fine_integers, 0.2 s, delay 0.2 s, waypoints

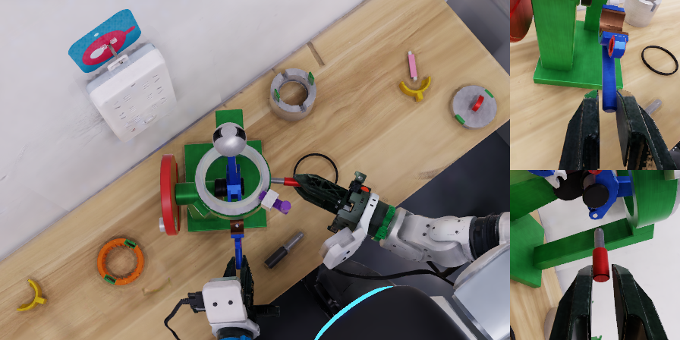R 230 -97 134, 88 47 -2, 18 -28 94, 11. L 195 37 90, 70 -57 -43, -55 -82 19, 10. Camera 127 59 1050, 17 -12 -98, -60 -80 0
23003,-9740,13368,12712,14713,17671,1134,19460,3711,9040,22573,-5401,13275,965

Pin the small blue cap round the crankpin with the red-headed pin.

21053,-8082,14924,9334,16247,16932,0,19495,3697,9077,22578,-5463,13315,0
